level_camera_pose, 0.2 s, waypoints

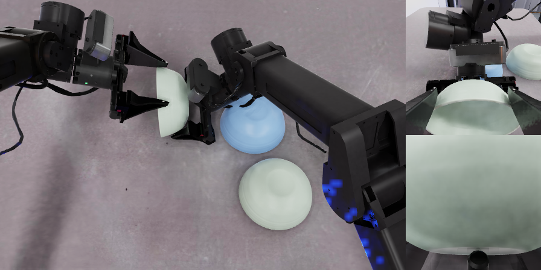R -56 591 372, -78 62 -9, -8 4 100, 88. L -74 476 372, 92 38 6, 7 1 -100, 84. Camera 604, 0 87 49, 100 0 0
R486648343422562491492504600088 L482619343592538506507501400084

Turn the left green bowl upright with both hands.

R486648343422563491491502600089 L483622343591541507508499400082
